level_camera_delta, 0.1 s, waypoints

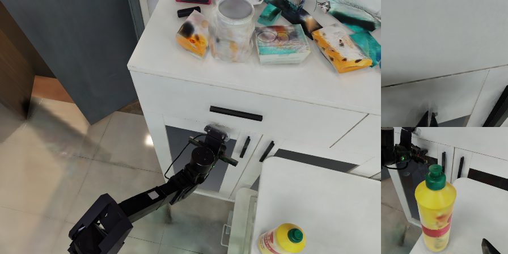R 238 559 -32, -15 38 91, 99 -1 17, 87. L 104 715 384, 51 26 82, 85 -1 -52, 0. Camera 788, 0 86 51, 100 0 0

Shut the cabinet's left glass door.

R500501500500500500501 L503505506499501502500
